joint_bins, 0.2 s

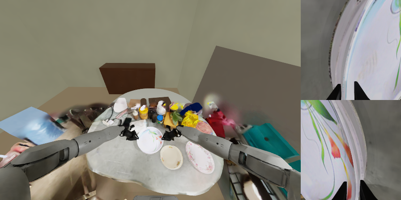R joints -43 -39 80 75 -120 -43 -11, 538 -61 63, 0 64 -77, 0 -77 -64, 14. L joints 52 48 -92 -73 117 44 6, 540 188 64, -1 -65 -76, 0 -76 65, 14. Torso joints -143. Base. Camera 155 59 880, 77 1 -64, 1 -100 0

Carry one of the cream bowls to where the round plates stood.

128 128 128 128 127 127 127 37 128 129 128 127 128 128 128 39 128 128 128 128
